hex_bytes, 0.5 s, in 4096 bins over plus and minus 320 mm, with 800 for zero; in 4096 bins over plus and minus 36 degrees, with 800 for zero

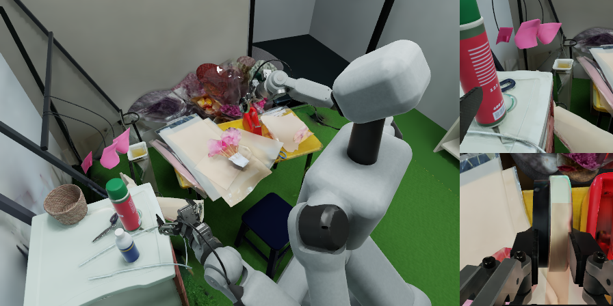R 84 886 1192, -38 78 49, 91 20 37, 23. L -193 786 505, -60 26 76, 79 3 61, 100. Camera 1135, 0 73 69, 100 0 0

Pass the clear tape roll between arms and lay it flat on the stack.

76B6D47ACA9475F78FFFF81198D8D769A82E873000
